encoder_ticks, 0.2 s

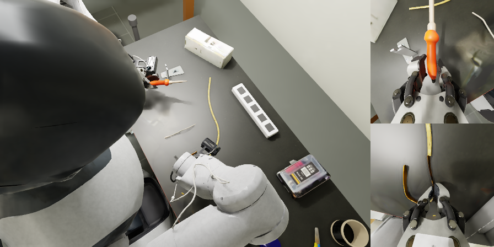R joints -154 92 118 -113 81 28 -14, 312 -57 12, 26 10 -96, 36 -93 0, 3. L joints -48 -35 112 -117 4 11 37, 329 359 84, 64 -35 -69, -57 -81 -12, 24. Camera 161 -199 970, 19 34 -92, 87 -50 0
300,3090,3395,765,2968,2367,1885,3,1507,1644,3322,718,2089,2172,2468,24

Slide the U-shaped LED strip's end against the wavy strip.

300,3090,3395,765,2968,2367,1885,0,1488,1718,3386,719,2065,2188,2541,0
